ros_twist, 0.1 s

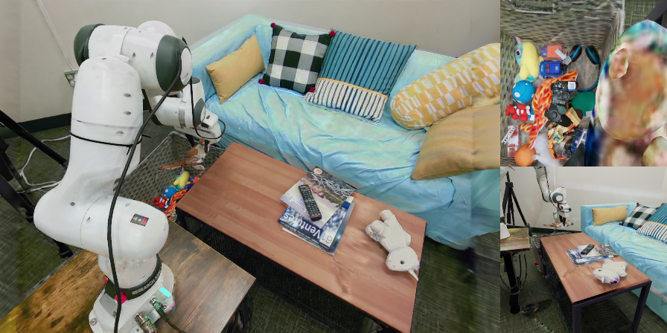R 520 270 555, 0 1 -100, 20 -98 -1, 62. Camera -65 -383 1369, 57 37 -73, 56 -83 1

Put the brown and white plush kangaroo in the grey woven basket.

twist: {linear: {x: -0.039, y: 0.251, z: -0.059}, angular: {x: 0.00, y: 0.00, z: 0.03}}
gripper: {position: 0.055}
